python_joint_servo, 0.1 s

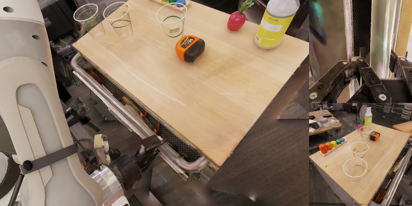R joints -153 -53 120 -163 148 82 -58, 365 -219 -41, 89 3 -46, 46 -1 89, 36. Camera 320 -372 451, 20 46 -86, 71 -68 -20
arm.servo_j([-2.667, -0.928, 2.099, -2.850, 2.582, 1.425, -1.019])
arm.gripper.move(0.036)

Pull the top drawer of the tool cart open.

arm.servo_j([-2.625, -0.969, 2.070, -2.872, 2.522, 1.470, -1.008])
arm.gripper.move(0.045)
